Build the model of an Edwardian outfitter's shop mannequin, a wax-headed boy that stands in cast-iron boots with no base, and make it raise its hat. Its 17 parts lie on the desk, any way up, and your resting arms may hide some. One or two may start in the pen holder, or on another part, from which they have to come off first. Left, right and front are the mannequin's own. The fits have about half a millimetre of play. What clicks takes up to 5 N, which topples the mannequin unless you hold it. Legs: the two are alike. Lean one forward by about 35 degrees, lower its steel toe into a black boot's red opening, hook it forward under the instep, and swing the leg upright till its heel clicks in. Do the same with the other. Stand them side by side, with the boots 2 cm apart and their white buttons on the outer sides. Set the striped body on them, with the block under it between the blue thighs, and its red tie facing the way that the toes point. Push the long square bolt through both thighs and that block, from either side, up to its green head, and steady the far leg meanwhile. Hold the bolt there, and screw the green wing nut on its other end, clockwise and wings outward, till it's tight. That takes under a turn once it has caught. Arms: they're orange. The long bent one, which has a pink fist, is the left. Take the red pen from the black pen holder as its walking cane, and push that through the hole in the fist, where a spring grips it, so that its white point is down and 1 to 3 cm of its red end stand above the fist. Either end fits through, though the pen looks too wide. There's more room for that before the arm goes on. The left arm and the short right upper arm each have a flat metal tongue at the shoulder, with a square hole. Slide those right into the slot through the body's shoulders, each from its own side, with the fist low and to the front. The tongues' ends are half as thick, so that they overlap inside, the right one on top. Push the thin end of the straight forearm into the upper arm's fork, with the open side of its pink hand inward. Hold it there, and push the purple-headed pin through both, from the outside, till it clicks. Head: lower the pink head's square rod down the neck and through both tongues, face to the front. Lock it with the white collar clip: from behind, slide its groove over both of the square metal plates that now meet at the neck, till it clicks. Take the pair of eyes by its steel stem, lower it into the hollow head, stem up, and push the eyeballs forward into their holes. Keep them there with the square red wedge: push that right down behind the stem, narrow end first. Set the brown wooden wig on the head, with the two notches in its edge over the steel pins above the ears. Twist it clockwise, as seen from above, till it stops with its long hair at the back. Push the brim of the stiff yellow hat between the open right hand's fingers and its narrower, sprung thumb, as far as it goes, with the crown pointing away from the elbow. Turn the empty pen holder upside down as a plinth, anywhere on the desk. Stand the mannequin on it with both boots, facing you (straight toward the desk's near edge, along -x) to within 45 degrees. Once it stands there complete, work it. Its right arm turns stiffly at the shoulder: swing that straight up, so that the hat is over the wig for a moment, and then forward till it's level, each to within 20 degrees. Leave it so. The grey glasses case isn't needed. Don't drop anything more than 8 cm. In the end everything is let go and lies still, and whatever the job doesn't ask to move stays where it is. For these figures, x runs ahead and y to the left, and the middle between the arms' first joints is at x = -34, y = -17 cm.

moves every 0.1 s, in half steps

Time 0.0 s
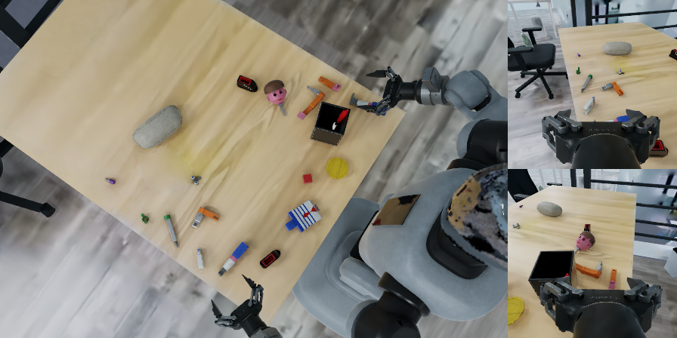C578 R576805377424559526533500594103e693763289 L481803238448558563576499564102e601755152

R524516497502500506460 L499506530500508500500
R548532492503498511460 L497512559500514500500
R568550490501500510460e518446455 L497514572500518500500
R551540495500502506469e521452481 L499510551500512500500e436498469
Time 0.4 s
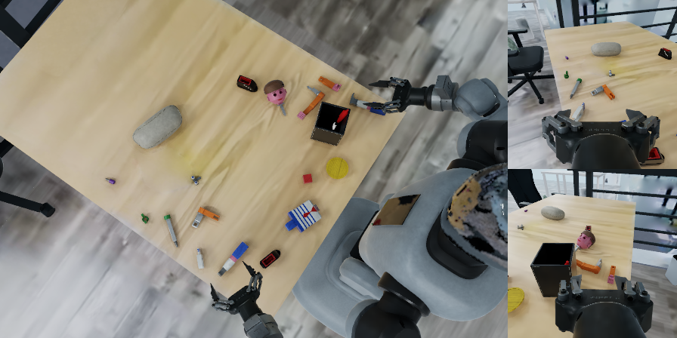C578 R584810376419552527532500595057e694757283 L481805248453558567582499557102e592759150

R550540493500500506481 L496512549500512500500e429492467
R553538488503498511491 L500518563500516500500
R568552490501500510500 L497516572500518500500
R548540492498500507500e519466507 L498512549500512500500e429504486
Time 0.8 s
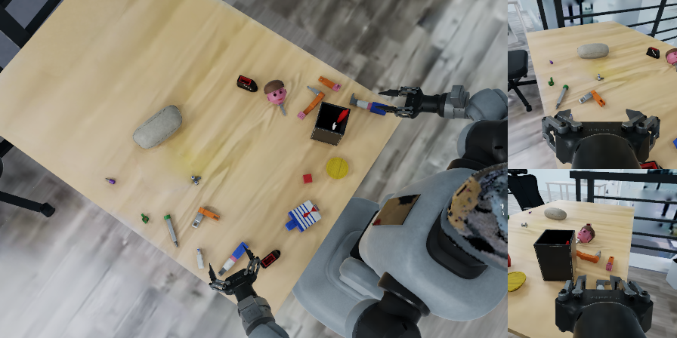C578 R594817375415545527530500595043e695753279 L481807260461558572587500549102e576760146

R546538494500500508500e524464518 L496510549498512501500e422496484
R554540486503498510500 L499516561498516501500
R567554486501500510500 L497516572500518500500
R548538492500500506500e510490514 L497514547499512498500e422498498
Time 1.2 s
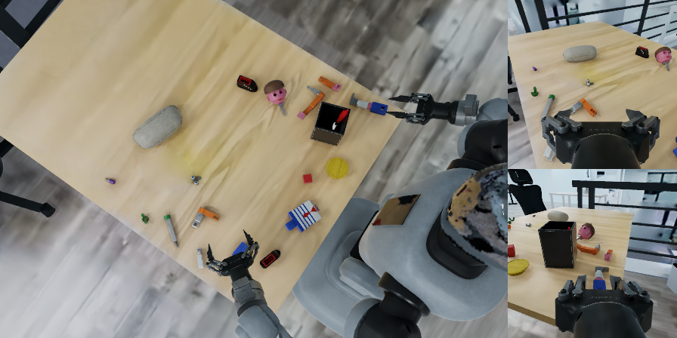C578 R604823373412538527529500596043e698749281 L480810272468558575592500539102e560762145

R533538498500500506500e512492526 L495512547500512500500e416490498
R525538494500498508500 L498516561499516502500
R530548495500500508500 L496518570498518501500
R520532498500500506500 L495512547500512500500e425496514
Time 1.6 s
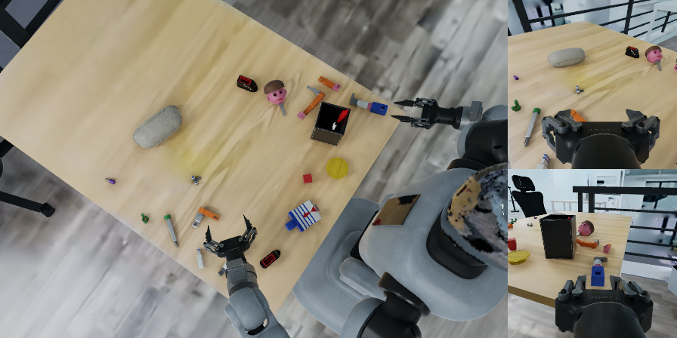C578 R609830372409533527529500596043e698751284 L480812284476558578596500529102e543763148

R508516500e505500515 L493512546500512500500e426490516
Re508492514 L495518560498516501500
L494518569498516501500
L495514547498510501500
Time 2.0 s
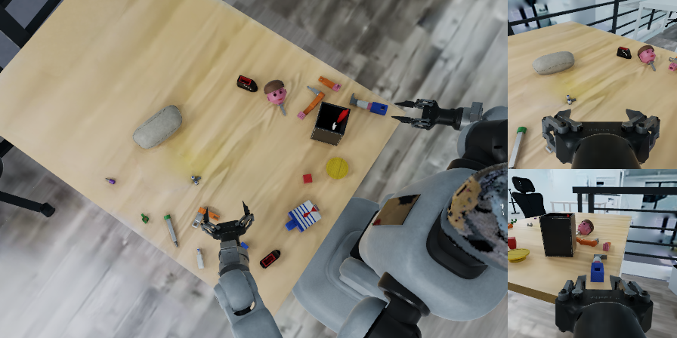C578 R609831372409532527528501596043e699751286 L479815296484558580598501519102e529765154

L496512549500512500500e443502532
L498516561499516498500e434504543
L490518566498516501500
L493514546500510500500
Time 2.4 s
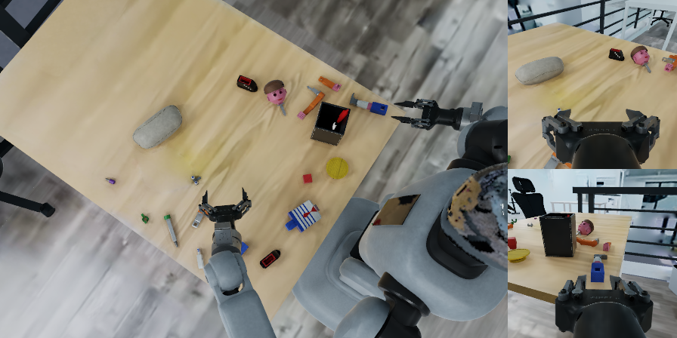C578 R609831372409532527528501596043e699751286 L479817308492558581600500509102e518768164

L495514547500512500500
L493516561498516501500e450512557
L493516573500516500500e445512569
L492514548500510500500
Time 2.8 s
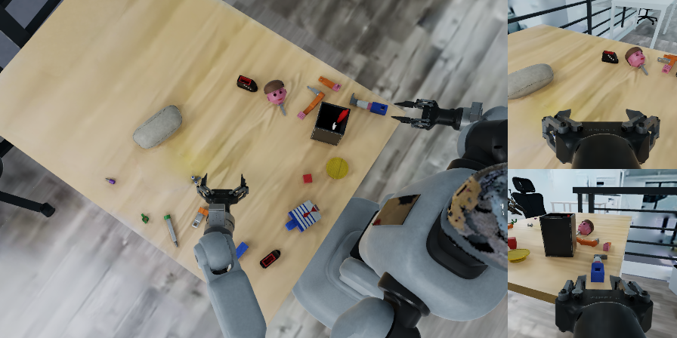C578 R609831372409532527528501596043e699750286 L479819320501558581600501499102e510771175

Re504494507 L495516547500510500500
Re505494509 L495516560500516500500
L495514573500518500500
L487512548498510501500
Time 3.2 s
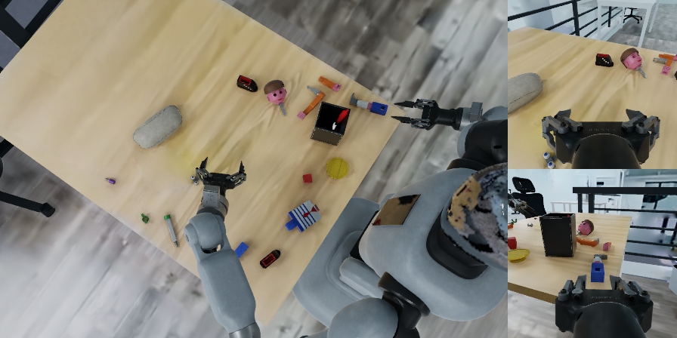C578 R609831372409532527528501596043e700750287 L479822332509558581599501488102e504773188

L491514547498510501500e468494553
L493516561500514500500e464494567
L494516569500516500500
L491516547498510501500
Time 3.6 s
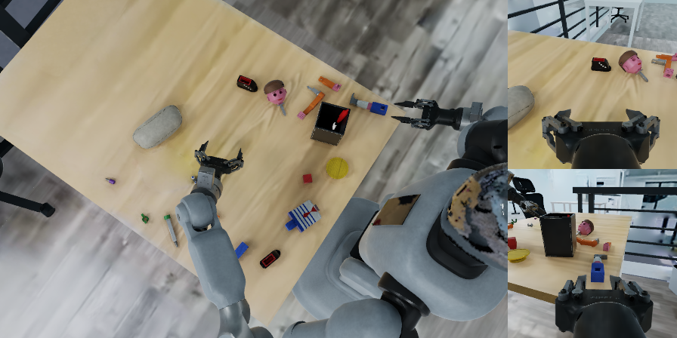C578 R609831372409532527528501596043e700750287 L478824344517558579598501478102e499773200

L491514538498508501500
L494512537500510500500
L494508535500508500500
L491510526498506501500
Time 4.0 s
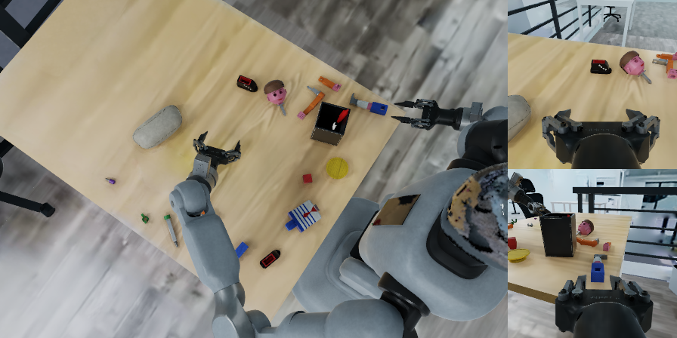C578 R609831372409532527528501596043e700750287 L478826351522559578596501472102e496772210

L496508522
L497506518500504500500
L498506513
L496504514500504500500
